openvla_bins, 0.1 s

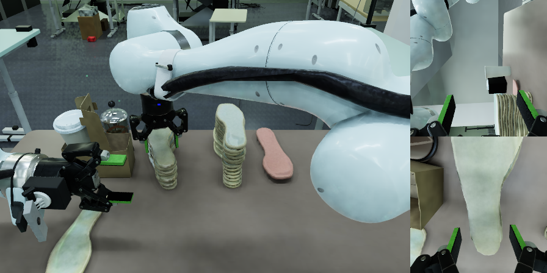R -114 27 783, 0 82 57, 96 -15 22, 74. L -142 81 556, 100 3 -4, 0 83 56, 89. Camera 562, 0 -83 -56

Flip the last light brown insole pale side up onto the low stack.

136 123 119 128 128 128 255 128 128 128 128 128 128 254
